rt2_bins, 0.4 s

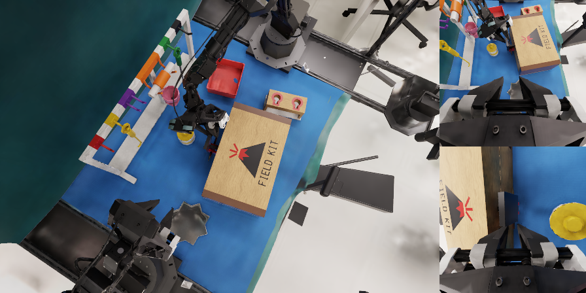R 25 -14 64, -51 27 -82, 86 17 -48, 18. L 0 253 280, 0 -71 -70, -100 -1 1, 33. Camera -118 201 891, 12 -22 -97, -87 -49 0

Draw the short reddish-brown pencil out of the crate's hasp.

0 125 130 125 128 128 128 188 128 128 128 128 128 128 127
